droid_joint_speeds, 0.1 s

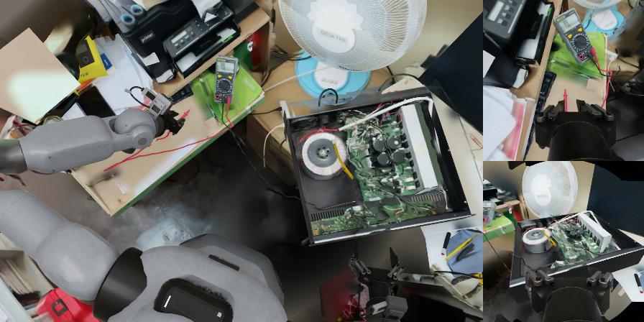R joints -116 72 71 136 23 -33 -36, 304 -339 150, 79 18 -58, 25 -97 4, 90. L joints -12 -10 72 -117 -97 34 -33, 447 320 76, 48 -5 -88, -27 -96 -10, 26. Camera 128 -28 1255, 22 10 -97, 40 -92 0

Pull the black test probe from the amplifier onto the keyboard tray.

[0.00, 0.00, 0.00, 0.00, 0.00, 0.00, 0.00, 0.00, -0.10, -0.11, -0.10, -0.39, -0.12, 0.03, -0.13, 0.71]
